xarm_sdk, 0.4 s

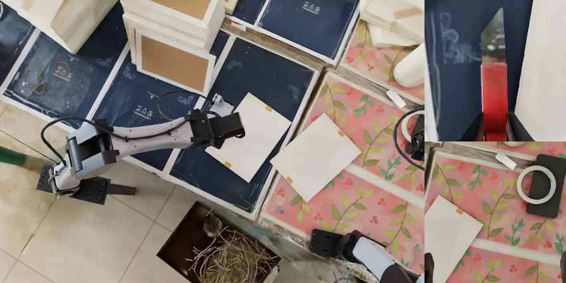R 279 -466 311, 46 0 -89, -3 -100 -1, 98. L 254 41 41, 29 -4 -96, -25 -97 -3, 18. Camera 50 -6 1062, 16 4 -99, 22 -97 0
right.set_servo_cartesian([279.1, -465.7, 311.0, -179.4, -27.4, -1.8])
right.set_gripper_position(850)
left.set_servo_cartesian([254.1, 41.2, 41.4, -177.9, -17.0, -14.9])
left.set_gripper_position(158)

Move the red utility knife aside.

left.set_servo_cartesian([256.8, 166.7, 61.1, -180.2, -17.8, -15.5])
left.set_gripper_position(0)
